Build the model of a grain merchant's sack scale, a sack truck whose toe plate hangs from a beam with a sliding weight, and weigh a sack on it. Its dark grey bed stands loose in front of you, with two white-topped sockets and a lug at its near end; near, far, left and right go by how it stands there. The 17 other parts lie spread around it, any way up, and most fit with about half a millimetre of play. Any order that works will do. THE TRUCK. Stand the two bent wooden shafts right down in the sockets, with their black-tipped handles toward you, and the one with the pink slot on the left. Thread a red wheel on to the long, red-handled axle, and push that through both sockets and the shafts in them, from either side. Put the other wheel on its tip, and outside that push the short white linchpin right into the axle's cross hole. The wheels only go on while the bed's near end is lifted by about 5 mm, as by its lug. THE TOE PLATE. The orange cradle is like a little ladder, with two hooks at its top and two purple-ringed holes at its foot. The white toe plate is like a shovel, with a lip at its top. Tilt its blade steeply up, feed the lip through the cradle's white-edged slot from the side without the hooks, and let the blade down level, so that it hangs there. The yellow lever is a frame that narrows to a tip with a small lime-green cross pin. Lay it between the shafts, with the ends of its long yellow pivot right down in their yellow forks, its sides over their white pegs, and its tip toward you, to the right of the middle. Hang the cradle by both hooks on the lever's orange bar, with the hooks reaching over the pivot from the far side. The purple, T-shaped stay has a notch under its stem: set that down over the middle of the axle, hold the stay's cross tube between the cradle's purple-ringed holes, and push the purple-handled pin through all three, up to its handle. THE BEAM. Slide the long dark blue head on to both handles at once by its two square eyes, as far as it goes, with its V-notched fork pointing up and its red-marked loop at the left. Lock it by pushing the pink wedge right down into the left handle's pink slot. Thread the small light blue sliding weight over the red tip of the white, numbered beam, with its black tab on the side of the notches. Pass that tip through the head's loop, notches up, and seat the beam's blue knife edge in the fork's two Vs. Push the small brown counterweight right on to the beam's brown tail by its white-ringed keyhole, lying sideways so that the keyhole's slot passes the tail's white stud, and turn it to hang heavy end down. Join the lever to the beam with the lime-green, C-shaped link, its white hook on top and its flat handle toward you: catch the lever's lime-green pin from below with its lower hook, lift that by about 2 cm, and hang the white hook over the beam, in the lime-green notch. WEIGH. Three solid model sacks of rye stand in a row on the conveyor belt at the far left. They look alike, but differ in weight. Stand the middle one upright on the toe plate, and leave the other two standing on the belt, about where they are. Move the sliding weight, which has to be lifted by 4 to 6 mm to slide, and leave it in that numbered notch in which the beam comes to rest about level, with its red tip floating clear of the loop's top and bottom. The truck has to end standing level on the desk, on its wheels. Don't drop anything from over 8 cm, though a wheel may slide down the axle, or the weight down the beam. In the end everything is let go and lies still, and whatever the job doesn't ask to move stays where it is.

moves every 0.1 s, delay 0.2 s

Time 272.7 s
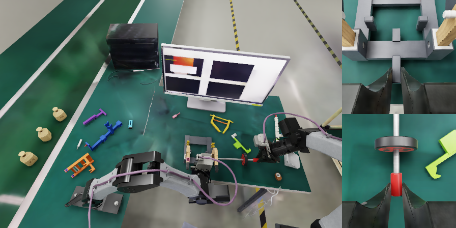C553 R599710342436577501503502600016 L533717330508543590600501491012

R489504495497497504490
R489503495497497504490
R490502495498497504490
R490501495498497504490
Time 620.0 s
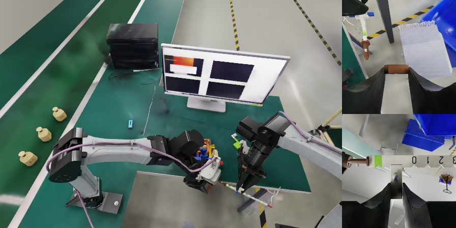C553 R561673293457575449589525462016 L533677299571551452443501418033

R487489483489510495490
R488491485489508495490
R491492488491507497490
R492493489492506497490
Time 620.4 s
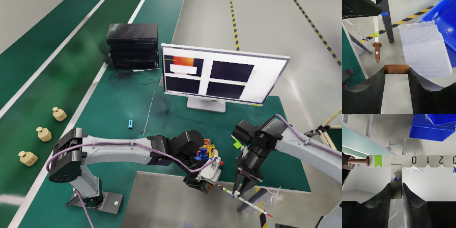C553 R557671289457572446586514451016 L533677299571551452443501418033

R491493488492505497490
R490494488492505496490
R490494488492505496490
R493493491493504498490
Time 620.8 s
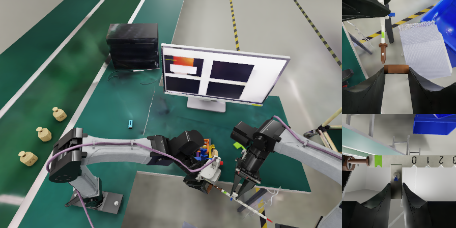C553 R555671287457571444584508447016 L533677299571551452443501418033

R495492493495503500490
R496492494496502501490
R496493494497502501490
R496493494497502501490
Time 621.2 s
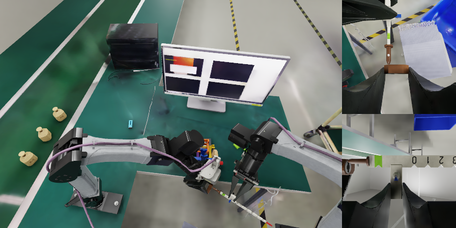C553 R554671286458570442583504444016 L533677299571551452443501418033

R497493494497501501490
R498494495
R499495497
R499496498
